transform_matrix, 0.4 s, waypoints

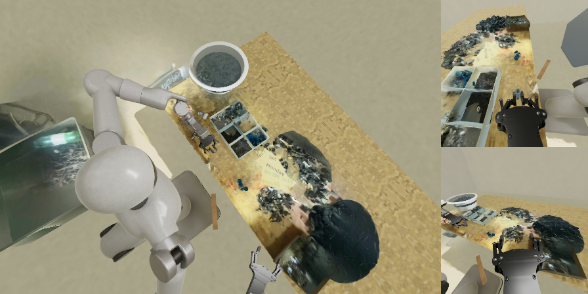R 259 -414 252, 88 40 -26, 42 -91 2, 71. L 349 65 57, 14 -82 -56, -99 -14 -5, 13. Camera 212 -193 1046, 17 24 -96, 82 -57 0
right matrix: 0.231 0.421 0.877 0.259 0.126 -0.907 0.402 -0.414 0.965 0.018 -0.263 0.252; gripper: 0.071
left matrix: 0.039 -0.989 0.140 0.349 -0.558 -0.137 -0.818 0.065 0.829 -0.046 -0.557 0.057; gripper: 0.013

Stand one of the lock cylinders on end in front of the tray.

left matrix: 0.063 -0.986 0.152 0.345 -0.350 -0.165 -0.922 0.033 0.935 0.004 -0.356 0.035; gripper: 0.000
